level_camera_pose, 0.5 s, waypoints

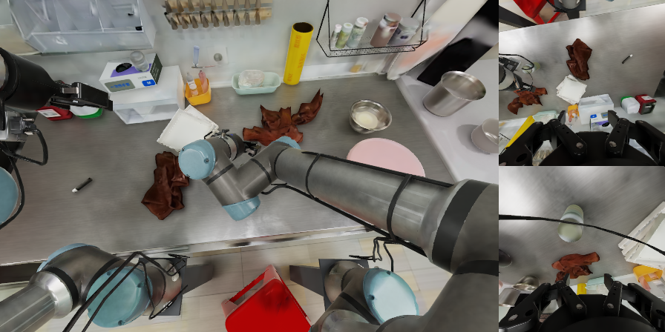R -17 578 369, 29 73 62, -91 1 42, 76. L -345 330 301, 1 88 47, -100 -1 4, 87. Camera 746, 0 90 43, 100 0 0
R496644342529573562409501542076 L414583325501588547400499504087

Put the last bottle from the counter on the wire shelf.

R495651319525571566406500535076
